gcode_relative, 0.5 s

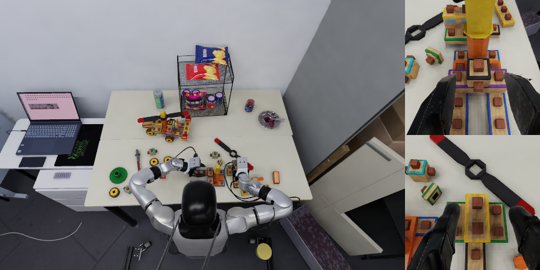R 307 -203 110, 77 -1 -64, 2 -100 3, 44. L 281 -20 117, 2 -86 -51, -100 -2 -1, 45. Camera -157 8 1169, 53 -2 -85, -1 -100 2

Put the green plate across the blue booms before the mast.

T1 G91 G1 X-7.7 Y2.1 Z-11.3 A1.6 B3.7 C-0.4 S45.5
T2 G91 G1 X0.0 Y0.0 Z0.0 A0.0 B0.0 C0.0 S45.3
